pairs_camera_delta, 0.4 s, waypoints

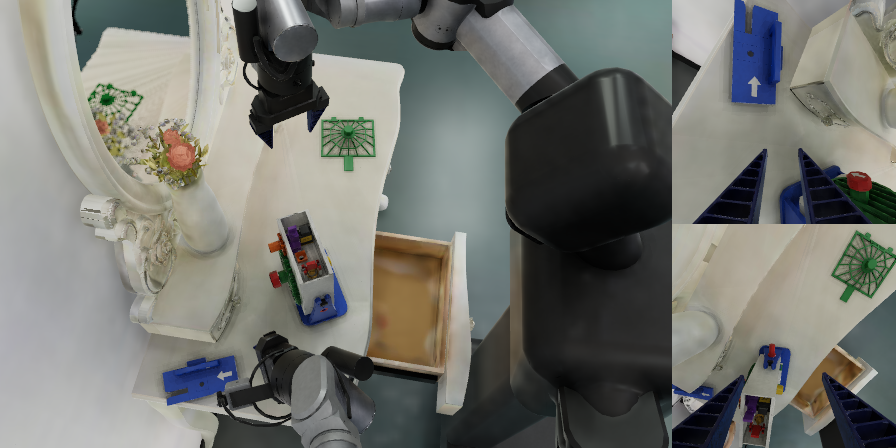R -86 -167 1030, -8 41 91, 87 -41 27, 80. L -146 251 1036, -54 2 84, -24 -96 -13, 33. Camera 1124, 0 -49 -87

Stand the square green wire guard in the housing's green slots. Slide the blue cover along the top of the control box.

R: position x=+41 y=-95 z=+84 rotation rx=+3.2 ry=-4.0 rz=-4.2 | L: position x=-41 y=-3 z=+1 rotation rx=-17.6 ry=+0.7 rz=+0.1 grip=-1
